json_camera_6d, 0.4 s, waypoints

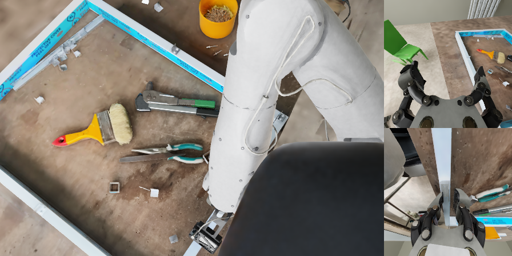R 78 185 859, 0 32 95, -81 -55 19, 23. L -366 368 600, -68 -56 48, 70 -69 19, 121. Camera 945, 0 -32 -95
{"right": {"position": [0.078, 0.185, 0.859], "rotation": [-0.584, 0.770, -0.256, -0.812, -0.554, 0.185], "gripper": 0.023}, "left": {"position": [-0.366, 0.368, 0.600], "rotation": [-0.222, -0.463, -0.858, 0.699, -0.689, 0.191], "gripper": 0.121}}

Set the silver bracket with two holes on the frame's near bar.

{"right": {"position": [0.078, 0.180, 0.846], "rotation": [-0.585, 0.770, -0.255, -0.811, -0.554, 0.186], "gripper": 0.042}, "left": {"position": [-0.366, 0.368, 0.600], "rotation": [-0.222, -0.463, -0.858, 0.699, -0.689, 0.191], "gripper": 0.121}}
